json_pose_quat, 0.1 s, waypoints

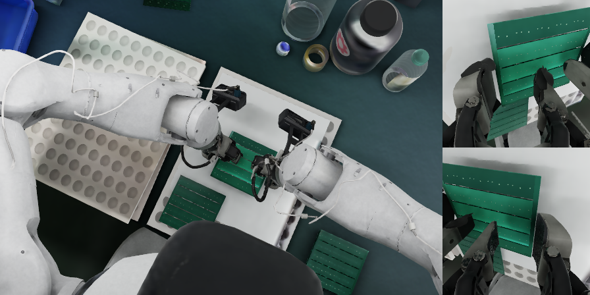R 345 -7 52, 2 36 -93, -3 -93 -36, 37. L 344 75 51, -1 -36 -93, -3 -93 36, 38. Camera 181 18 1255, 14 6 -99, 41 -91 0
{"right": {"position": [0.345, -0.007, 0.052], "rotation": [0.181, -0.983, 0.015, -0.006], "gripper": 0.037}, "left": {"position": [0.344, 0.075, 0.051], "rotation": [0.185, 0.983, -0.017, -0.001], "gripper": 0.038}}

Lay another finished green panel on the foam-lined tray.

{"right": {"position": [0.338, 0.046, 0.049], "rotation": [0.189, -0.982, 0.007, -0.003]}, "left": {"position": [0.337, 0.117, 0.047], "rotation": [0.190, 0.982, -0.013, -0.004], "gripper": 0.037}}
